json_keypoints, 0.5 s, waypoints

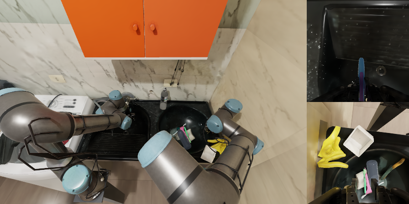R 310 -439 202, 8 1 -100, -12 99 0, 33. L 439 143 106, 2 -16 -99, -9 98 -16, 12. Camera -120 -48 971, 67 0 -75, 2 -100 2
{"right": {"points": [299.9, -440.1, 321.3, 312.9, -465.0, 201.6, 306.3, -412.3, 201.7]}, "left": {"points": [435.8, 162.5, 224.7, 437.3, 158.8, 103.6, 440.2, 127.0, 109.0]}}

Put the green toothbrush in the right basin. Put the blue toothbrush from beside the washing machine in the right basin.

{"right": {"points": [299.9, -440.1, 321.2, 312.9, -465.1, 201.5, 306.3, -412.0, 201.6]}, "left": {"points": [446.6, -14.4, 212.8, 450.1, -40.5, 95.3, 452.4, -59.5, 101.3]}}
